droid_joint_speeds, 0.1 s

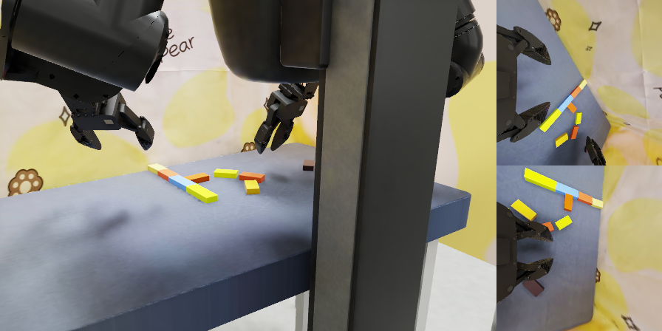R joints 19 -19 7 -140 -67 80 -54, 283 -148 64, 46 9 -88, 19 -98 0, 42. L joints 45 22 13 -150 -1 52 -37, 278 217 112, 56 -42 -72, -60 -80 1, 92. Camera -566 442 332, 81 -51 -29, -53 -85 0

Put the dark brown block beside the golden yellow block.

[0.27, 0.79, -0.56, 0.02, -0.21, -0.17, -0.74, 0.50, 0.01, 0.00, 0.00, -0.01, 0.00, 0.00, 0.00, 0.00]
